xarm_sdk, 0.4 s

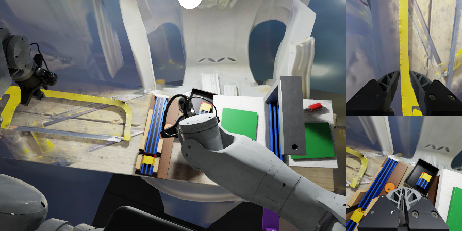R 338 82 79, 36 25 -90, 58 -82 0, 0. L 294 512 26, -2 -2 -100, -98 -19 2, 22. Camera 88 22 992, 27 10 -96, 35 -94 0
right.set_servo_cartesian([337.6, 81.6, 79.5, 179.8, -26.0, 35.4])
right.set_gripper_position(0)
left.set_servo_cartesian([294.4, 512.1, 26.2, 178.6, -1.2, -78.8])
left.set_gripper_position(239)

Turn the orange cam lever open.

right.set_servo_cartesian([338.7, 82.0, 80.8, 179.9, -26.1, 35.3])
left.set_servo_cartesian([294.1, 511.7, 26.3, 178.5, -1.1, -78.7])
left.set_gripper_position(538)
